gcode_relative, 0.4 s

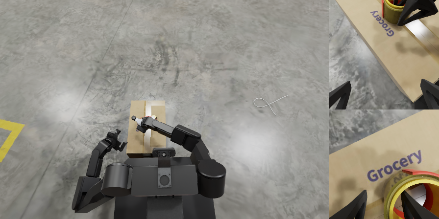R 429 168 222, 19 40 -90, 90 -44 -1, 48. L 318 299 274, 52 -38 -77, -59 -81 0, 99. Camera -89 4 1489, 46 -1 -89, -2 -100 0

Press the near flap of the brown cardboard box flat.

T1 G91 G1 X-19.6 Y-13.0 Z64.3 A7.0 B-7.3 C0.2 S48.1
T2 G91 G1 X0.0 Y0.0 Z0.0 A0.0 B0.0 C0.0 S99.0
